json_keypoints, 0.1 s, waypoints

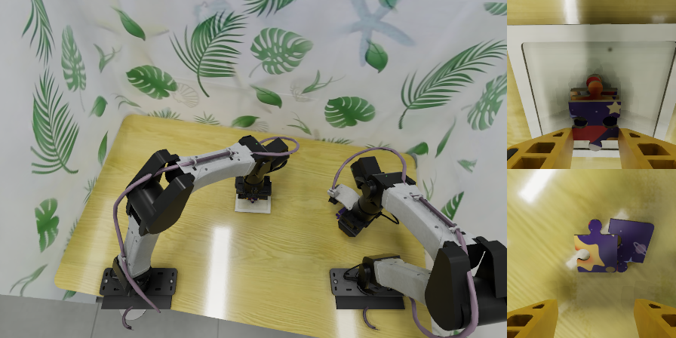R 161 -288 40, -2 0 -100, 69 -73 -1, 49. L 244 3 31, -1 0 -100, -5 -100 0, 29. Camera -91 11 844, 47 -1 -88, 0 -100 1
{"right": {"points": [163.3, -288.0, 159.8, 137.4, -263.1, 40.1, 185.1, -313.4, 39.4]}, "left": {"points": [245.4, 2.4, 151.1, 243.0, -21.4, 31.1, 245.4, 27.3, 31.3]}}

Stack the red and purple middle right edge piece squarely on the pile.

{"right": {"points": [163.7, -286.8, 160.1, 137.7, -262.3, 40.4, 185.3, -313.1, 39.9]}, "left": {"points": [244.2, 2.6, 151.2, 242.2, -29.2, 31.1, 246.2, 35.0, 31.2]}}
